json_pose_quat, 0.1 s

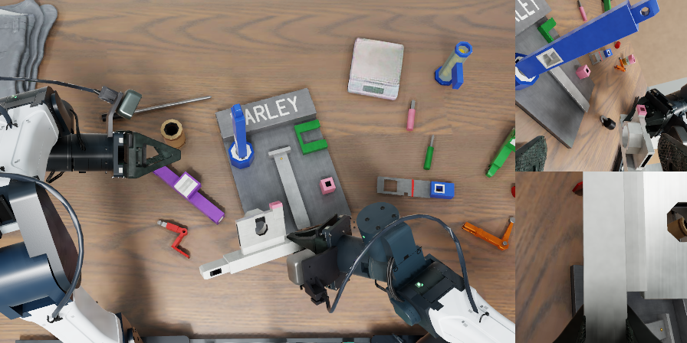R 180 -25 107, 29 79 -55, 78 14 61, 20. L 308 177 186, 11 -94 -33, -40 -34 85, 66. Camera 22 38 925, 33 0 -95, 0 -100 0
{"right": {"position": [0.180, -0.025, 0.107], "rotation": [0.095, -0.463, -0.748, -0.467], "gripper": 0.020}, "left": {"position": [0.308, 0.177, 0.186], "rotation": [0.556, 0.803, -0.137, 0.164], "gripper": 0.066}}

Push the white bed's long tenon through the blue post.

{"right": {"position": [0.195, -0.021, 0.122], "rotation": [0.079, -0.384, -0.751, -0.532], "gripper": 0.000}, "left": {"position": [0.293, 0.158, 0.195], "rotation": [0.561, 0.825, -0.044, 0.054]}}
